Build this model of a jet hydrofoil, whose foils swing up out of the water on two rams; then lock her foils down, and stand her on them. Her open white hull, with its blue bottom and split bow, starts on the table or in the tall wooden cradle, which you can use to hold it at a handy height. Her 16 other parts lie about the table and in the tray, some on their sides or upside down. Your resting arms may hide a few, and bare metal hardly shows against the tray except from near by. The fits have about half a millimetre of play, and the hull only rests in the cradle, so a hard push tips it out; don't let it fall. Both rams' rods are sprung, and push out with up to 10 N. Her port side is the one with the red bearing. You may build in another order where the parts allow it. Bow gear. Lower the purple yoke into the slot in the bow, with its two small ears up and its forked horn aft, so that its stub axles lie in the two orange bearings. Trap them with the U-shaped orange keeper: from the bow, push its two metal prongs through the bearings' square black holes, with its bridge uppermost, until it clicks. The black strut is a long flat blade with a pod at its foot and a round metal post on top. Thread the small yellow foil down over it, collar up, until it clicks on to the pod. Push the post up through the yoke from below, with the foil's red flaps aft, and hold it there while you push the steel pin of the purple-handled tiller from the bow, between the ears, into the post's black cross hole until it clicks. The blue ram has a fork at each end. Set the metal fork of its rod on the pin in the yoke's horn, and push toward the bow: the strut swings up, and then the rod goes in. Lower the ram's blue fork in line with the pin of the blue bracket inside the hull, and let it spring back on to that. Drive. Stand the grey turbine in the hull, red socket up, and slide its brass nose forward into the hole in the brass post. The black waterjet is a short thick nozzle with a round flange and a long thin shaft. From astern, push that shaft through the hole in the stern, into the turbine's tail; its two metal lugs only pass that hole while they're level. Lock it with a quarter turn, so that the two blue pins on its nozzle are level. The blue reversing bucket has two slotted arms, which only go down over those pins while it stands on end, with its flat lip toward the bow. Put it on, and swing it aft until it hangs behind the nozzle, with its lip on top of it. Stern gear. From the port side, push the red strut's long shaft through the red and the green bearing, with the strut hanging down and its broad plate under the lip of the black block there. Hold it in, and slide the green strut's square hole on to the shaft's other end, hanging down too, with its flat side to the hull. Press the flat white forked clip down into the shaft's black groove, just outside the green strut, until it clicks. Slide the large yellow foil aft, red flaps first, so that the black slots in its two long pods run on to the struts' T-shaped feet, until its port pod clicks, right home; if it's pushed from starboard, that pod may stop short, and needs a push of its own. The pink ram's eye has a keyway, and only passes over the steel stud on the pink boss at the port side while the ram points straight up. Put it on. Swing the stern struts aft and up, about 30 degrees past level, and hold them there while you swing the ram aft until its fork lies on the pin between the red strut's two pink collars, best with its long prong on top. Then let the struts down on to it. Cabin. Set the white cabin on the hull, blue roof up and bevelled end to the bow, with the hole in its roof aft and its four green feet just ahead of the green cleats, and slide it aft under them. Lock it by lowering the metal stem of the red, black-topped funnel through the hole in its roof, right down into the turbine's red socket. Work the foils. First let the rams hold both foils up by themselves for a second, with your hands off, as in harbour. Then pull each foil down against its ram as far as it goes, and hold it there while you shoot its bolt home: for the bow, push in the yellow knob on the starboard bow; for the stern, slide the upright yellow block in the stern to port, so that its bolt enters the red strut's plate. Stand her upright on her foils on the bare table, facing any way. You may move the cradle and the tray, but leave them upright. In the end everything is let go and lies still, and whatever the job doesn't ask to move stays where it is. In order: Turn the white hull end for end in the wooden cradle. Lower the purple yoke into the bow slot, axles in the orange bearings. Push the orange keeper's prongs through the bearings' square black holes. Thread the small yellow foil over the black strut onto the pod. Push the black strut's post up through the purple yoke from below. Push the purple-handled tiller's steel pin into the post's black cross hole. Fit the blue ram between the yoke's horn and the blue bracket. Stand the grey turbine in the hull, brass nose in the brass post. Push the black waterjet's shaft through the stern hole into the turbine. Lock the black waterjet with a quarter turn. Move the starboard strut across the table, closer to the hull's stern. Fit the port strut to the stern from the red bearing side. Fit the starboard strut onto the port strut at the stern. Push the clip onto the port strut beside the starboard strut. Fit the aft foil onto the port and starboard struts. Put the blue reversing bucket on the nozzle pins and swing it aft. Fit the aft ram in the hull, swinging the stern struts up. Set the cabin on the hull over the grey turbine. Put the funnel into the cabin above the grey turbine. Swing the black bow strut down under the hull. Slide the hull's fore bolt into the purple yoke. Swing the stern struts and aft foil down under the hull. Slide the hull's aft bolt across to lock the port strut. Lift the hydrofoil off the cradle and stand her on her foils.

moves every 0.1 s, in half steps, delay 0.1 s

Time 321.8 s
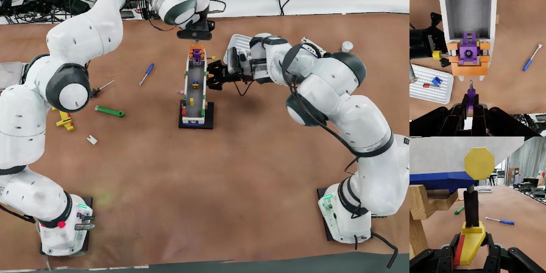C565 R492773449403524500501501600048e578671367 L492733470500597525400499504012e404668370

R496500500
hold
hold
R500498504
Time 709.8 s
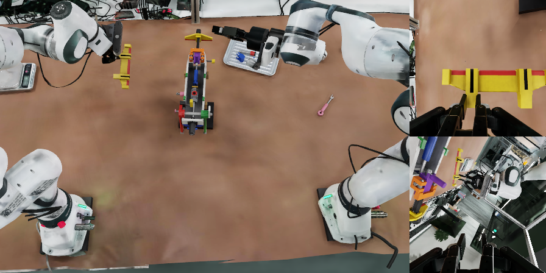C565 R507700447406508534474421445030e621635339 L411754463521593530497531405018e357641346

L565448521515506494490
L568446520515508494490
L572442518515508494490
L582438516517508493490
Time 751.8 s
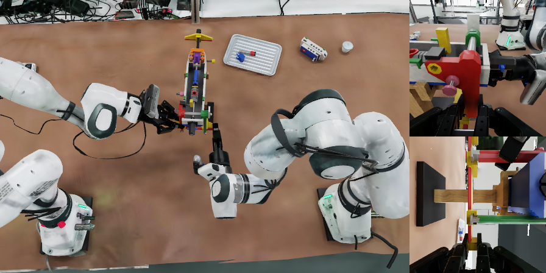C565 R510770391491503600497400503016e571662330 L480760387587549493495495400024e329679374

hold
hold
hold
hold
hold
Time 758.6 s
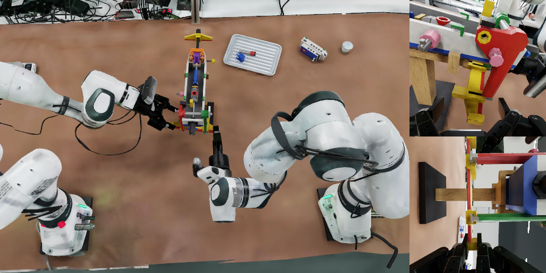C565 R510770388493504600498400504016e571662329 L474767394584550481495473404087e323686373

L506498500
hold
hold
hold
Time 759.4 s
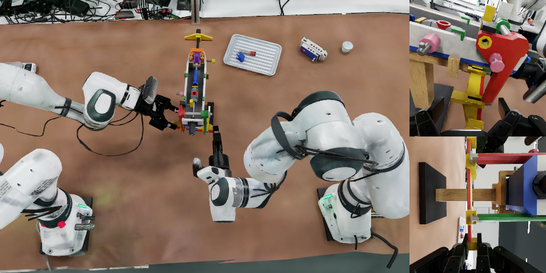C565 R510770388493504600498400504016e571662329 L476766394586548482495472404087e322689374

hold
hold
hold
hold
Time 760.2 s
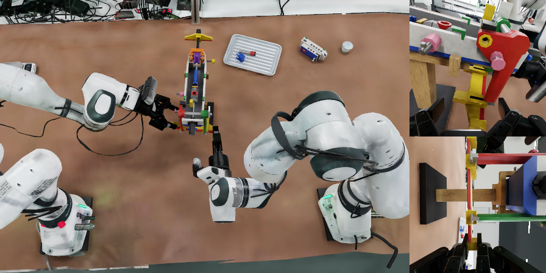C565 R510770388492504600498400504016e571662329 L476767395587547484495475403087e322690374

L511502489512498482500
L513498490513498479500
L513498490513498479500
L513496490513498479500
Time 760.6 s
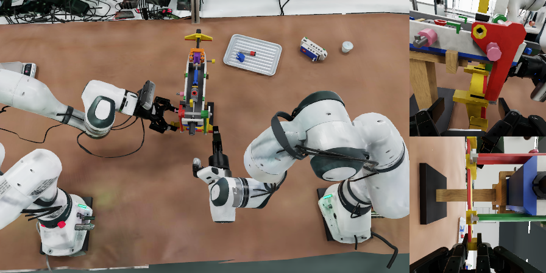C565 R510770388492504600498400504016e571662329 L476769394590542488496481402087e320696375

L516494491512498482500
L518494491511500485500
L520494492506500489500
L522496491505500491500
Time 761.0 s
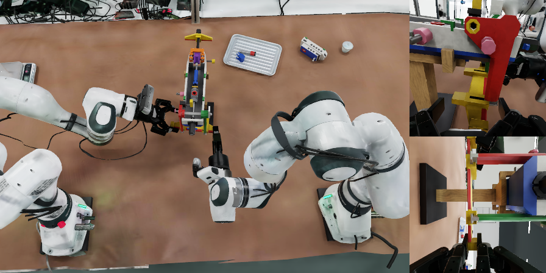C565 R510770388492504600498400504016e571662329 L478770394593536491496486401087e319705376

L523496493
L524498495
L523500497
L523502499
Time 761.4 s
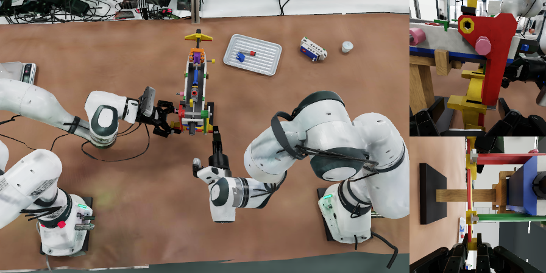C565 R510770388492504600498400504016e571662329 L480770393594534492496487401087e320708377

L518500501
L514498503
L510496503
L508496503
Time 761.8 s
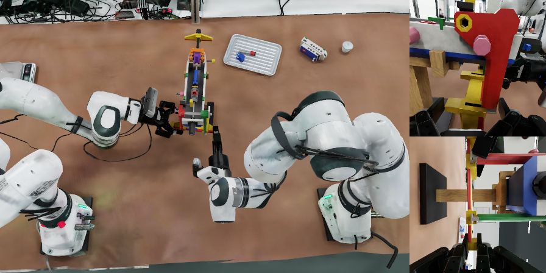C565 R510770388492504600498400504016e571662329 L482770392594534492496487401087e322709379

L507496501
L507496501
L507496501
L507496501
L507496501
L506496500
L504498500
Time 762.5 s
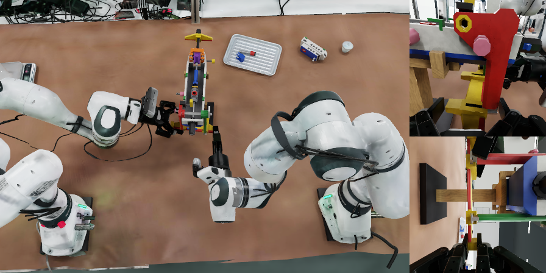C565 R510770388492504600498400504016e571662329 L482770393594533492495489401087e322709379

L504498500
hold
hold
hold
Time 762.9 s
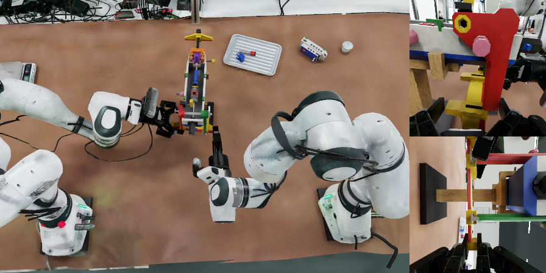C565 R510770388492504600498400504016e571662329 L483770393594533492495489401087e322710379

hold
L499498498488500503491
R499500498 L498498496477500503491
L498498494471502503492
R500500496 L499496492467502503500
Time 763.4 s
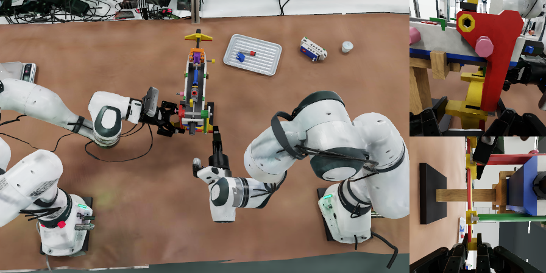C565 R510770388492504600498400504016e571662329 L483770392594533491496484401079e322710379

R500500496 L498494494468502502500
R500500494 L498492496472502501500
R500500496 L497488499480502499500
R500500496 L498488501487502499500
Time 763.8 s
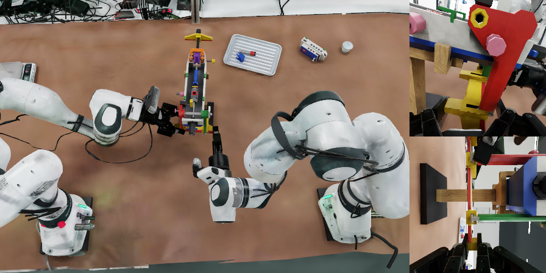C565 R510770388492504600498400504016e571662329 L483771391593533486496473404079e322710379

R500500496 L498486501490500497500
R500498496 L498486501490500497500
R500498496 L496486502490500497500
R500498496 L496486502490500497500
R500500496 L496486502492500497500
L496486502493500499500
L497486503493500499500
L497486503493500499500
L497486503493500499500
L497486503493500499500
L497486503493500499500
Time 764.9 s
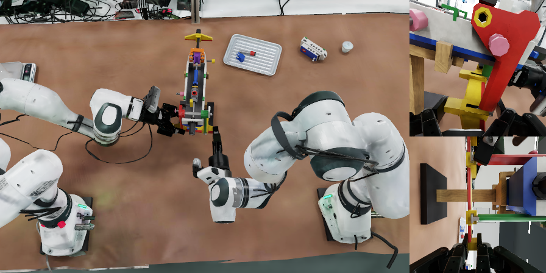C565 R510770388492504600498400504016e571662329 L483771391593533485495470405079e322710379

L497486503
L498486505
L497490503
L499492503
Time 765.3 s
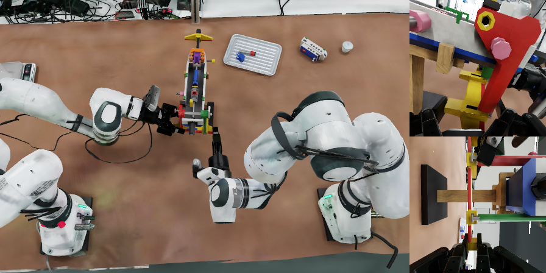C565 R510770387492504600498400504016e571662329 L483771391593533484495467406079e321710378

L499492503
L499492503501500497507
L498490501501500497507
L498490501501500497506
L497496497
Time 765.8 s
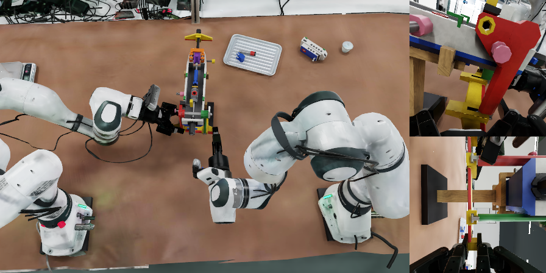C565 R510770387492504600498400504016e571662329 L483770391593532484495467406086e321710378

L497502493
L497502493
L497502493
L497502493
L497502493
L495502493
L495502493
L495502493
L495502493
L497502493
L497504493
L498504494
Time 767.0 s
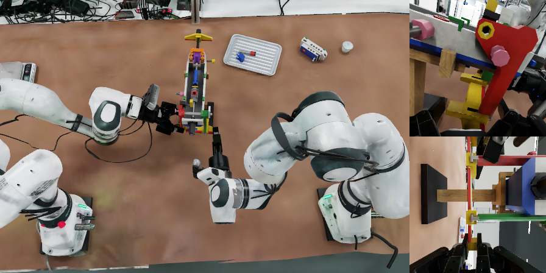C565 R510770387492504600498400504016e571662329 L483769391594531485495467406085e321710378

L498504496
L498504496
L500504496
L500504496
L500504496
L498504496
R499500498 L498504496503502501460
R498500494 L498504496503502501460
R499500492 L498504496503500501460
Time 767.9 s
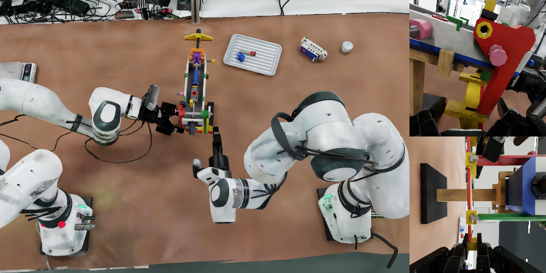C565 R510770387493504600498400504016e571662329 L483769391594531484495467406077e321710378

R494502491 L500504496501500502460
R494504496 L501506502501500502460
R494504500 L502506506501498502460
R494504500 L502506506501498502460
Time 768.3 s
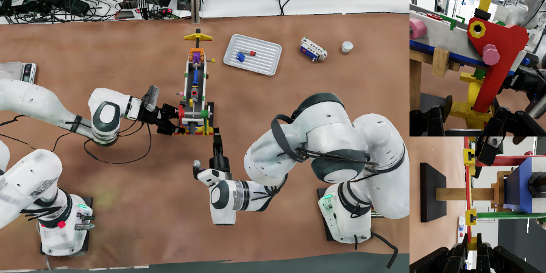C565 R511769386493503600498400503016e571662328 L483769390594531483494467406066e320710377

R494504500 L500506506
R494504500 L500506506
R494504500 L502506506
R494504500 L502506506
R494504500 L500506506
R494504500 L500506506
R494504500 L502506506
R494504500 L502506506
R494504500 L500506506
R498502501500500500514 L500504504501500502518
R500500500500500500513 L501500502500500500518
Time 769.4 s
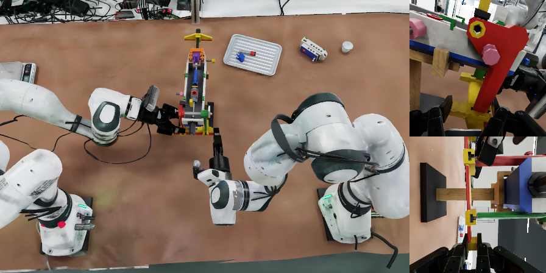C565 R511769386493503600498400503016e571662328 L483769390594531483494467406066e320710377

R500500500500500500513 L501500502500500500518
R502500499500500500506 L499500503500500500513
R510498472 L483494507
R517494441497502499500 L465488510
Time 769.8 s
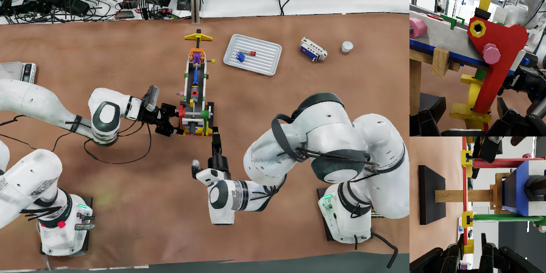C565 R509768386493503600499400503029e571662328 L482769390594531483494467406083e319710377

R524488417 L451484511
R532468450491506504500 L442478511
R536446494485508506500 L438478508
R544428538480510510500 L439480505
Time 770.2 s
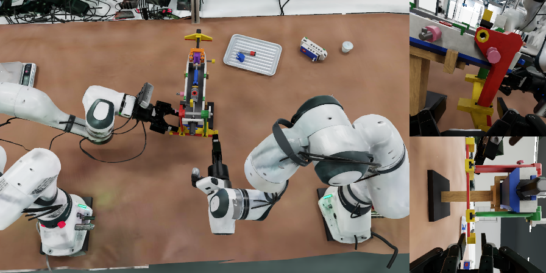C565 R509768378493506600501400506029e572660326 L477766392594529483494466406083e314710372

R545438547480508508500 L455488501506502504500
R554440558477508507500 L471498499507502506500
R558442558476508505500 L487504495505502507500
R560442562474508506500 L495508493506502509500
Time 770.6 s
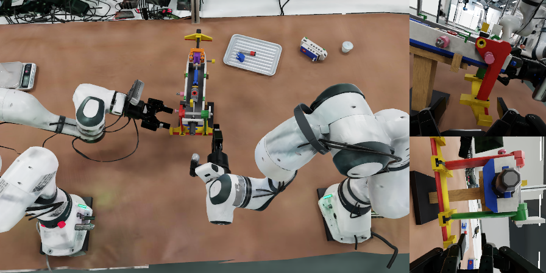C565 R511758385497513599508401513029e581652329 L470763393595528484494465406083e308710366

R553454545478506505500 L498510494506504509500
R553452545478506505500 L497510499506502509500
R554450547477506507500 L497512499506502509500
R556448553475508508500 L497512499506502509500
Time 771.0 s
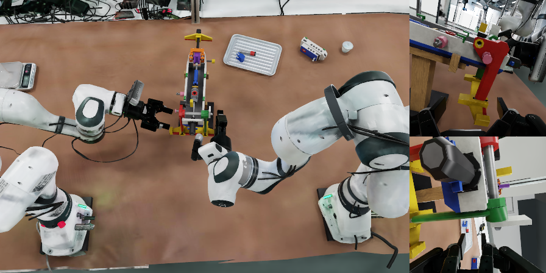C565 R514750394499522598514403522029e592644331 L470763392595527484494465406083e307710365

R552458542478506505500 L497512499506502509500
R552454543476506505500 L496512500506502509500
R550454542477506507500 L496512500506502509500
R550450549473508509500 L498510501506502509500
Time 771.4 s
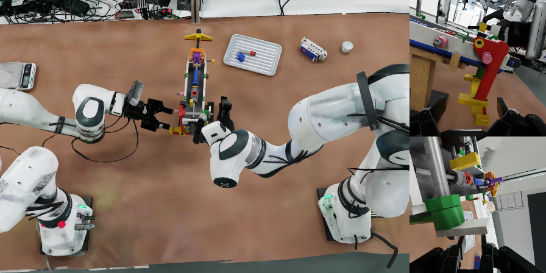C565 R517742404502531595519407530029e602639331 L470763392595528484494465406083e307710365

R547462537479506506500 L498510501506502509500
R546460539477506507500 L498510501505502507500
R546460539475506508500 L499510498505502507500
R545456547473506509500 L499510498505502507500
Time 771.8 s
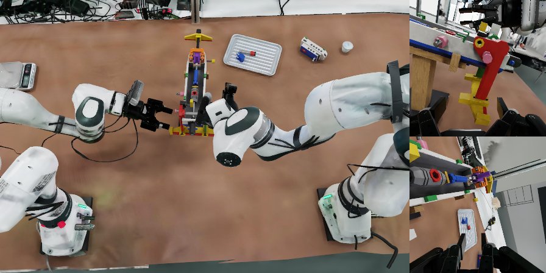C565 R520734412503539592525411537029e611636331 L470763392595528484494466406083e307709365

R538462536478506509500 L499510498505502507500
R536458540478506509500 L500510500505502507500
R532458541476506510500 L498510501505502507500
R531454550472506511500 L498510501505502507500
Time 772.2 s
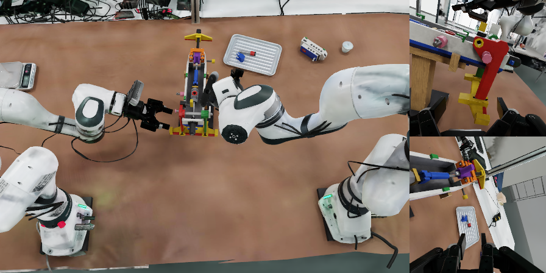C565 R525727421505548588531416544029e619634330 L470763392595528484494466406083e307709365

R525464540478504509500 L498510501505502507500
R527476550477506512500 L498510501505502507500
R527494556474506515500 L498510501505502507500
R530502568468508517500 L500510500505502507500
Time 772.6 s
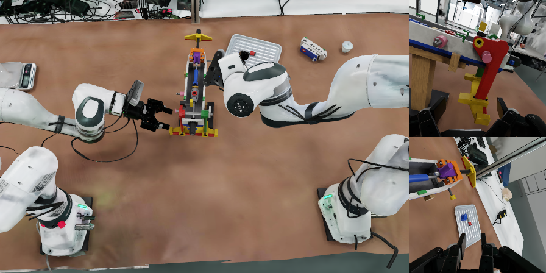C565 R528720430505557582538423551029e623634330 L470763392594529484494466406083e308709366

R530522574468508517500 L500508500502502506500
R528542573469508515500 L501506502
R519562568469508515500
R506564547476506510500
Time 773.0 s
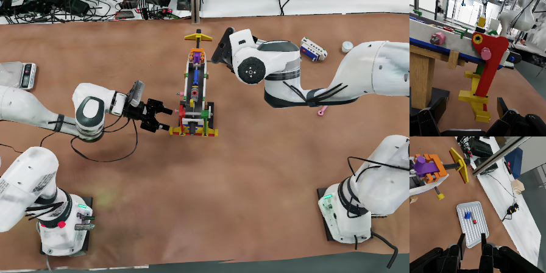C565 R534721441503568573547434559029e624634333 L470764392594531483494468406083e308706366

R502572547478506509500
R501578549479506511500
R504582557475506512500
R503568549480504510500
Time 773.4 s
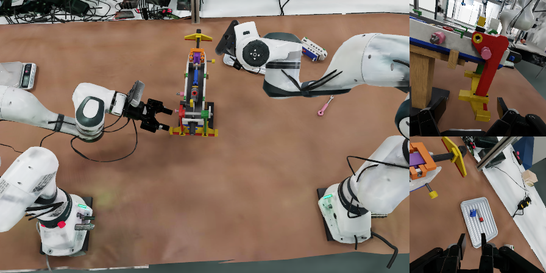C565 R536729449502575566552443564029e620635338 L470764392593531483494468405083e308706366

R505568554480506510500
R505570554479506511500
R505578561477506512500
R503564550482504509500
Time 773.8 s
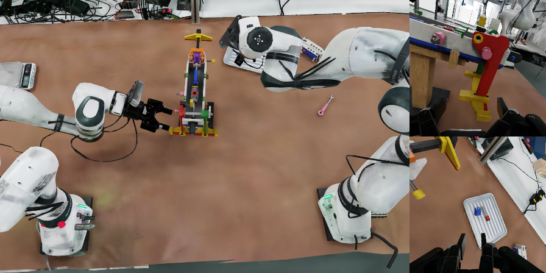C565 R539738457500582558558453567029e615637344 L469765392593531483494468405083e308706366

R505568554483506511500
R505572554479506513500
R505578561477506514500
R504564552482504509500
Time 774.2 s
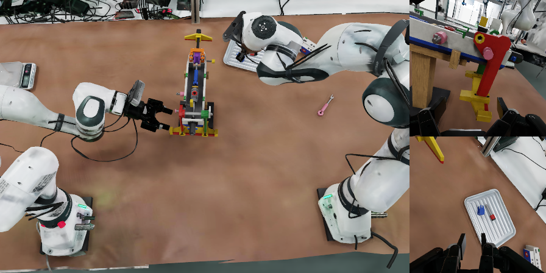C565 R541747465497587550562463569029e611641351 L470765392593532483494467406083e309706366

R503568555483506511500
R500572554481506512500
R501578560477506514500
R499564550483506511500
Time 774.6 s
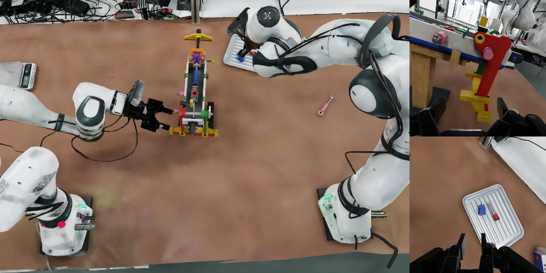C565 R544755473494591542566472569029e607645359 L470765392593532483494467406083e309706367

R502568553483506511500
R502572553479506513500
R502578558477506514500
R502566547480506510500
